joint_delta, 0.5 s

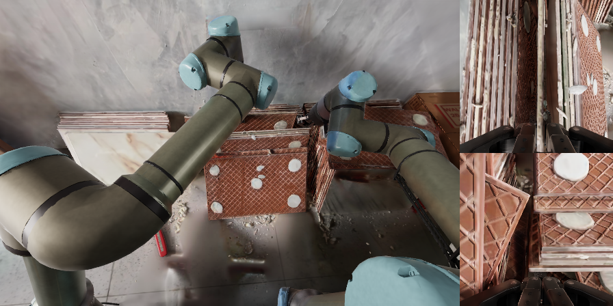R joints 75 -85 108 -134 -85 -14, 610 -308 240, 37 1 -93, -2 100 0, 0. L joints 53 -59 60 -93 -104 -128, 620 -62 278, -12 -21 -97, -99 -2 13, 9. Camera 126 26 858, 52 -6 -85, -6 -100 3

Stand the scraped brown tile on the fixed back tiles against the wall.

R500500500500500500499 L502489464541505502492
